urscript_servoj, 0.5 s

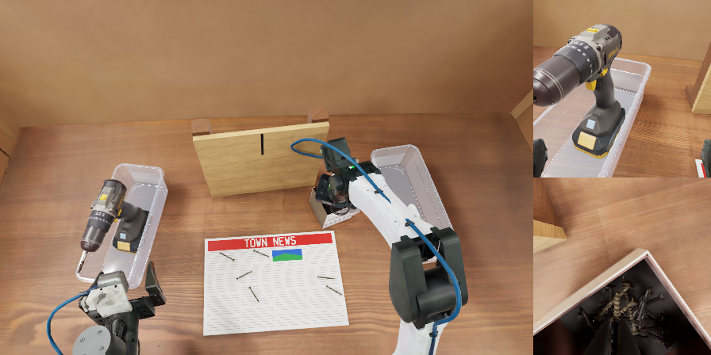R joints 14 117 88 -44 5 31, 442 -160 72, 29 -2 -96, -30 -95 -7, 4. L joints 22 10 15 -20 13 2, 224 303 209, 96 17 -24, 18 -98 2, 95. Camera 45 21 933, 47 -1 -88, -3 -100 -1
servoj([0.2525, 2.0445, 1.5300, -0.7687, 0.0946, 0.5391]) # right
rq_move(243) # right
servoj([0.3812, 0.1685, 0.2683, -0.3535, 0.2206, 0.0404]) # left
rq_move(0) # left

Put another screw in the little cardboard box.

servoj([0.2538, 1.9062, 1.5206, -0.7672, 0.0949, 0.5374]) # right
rq_move(203) # right
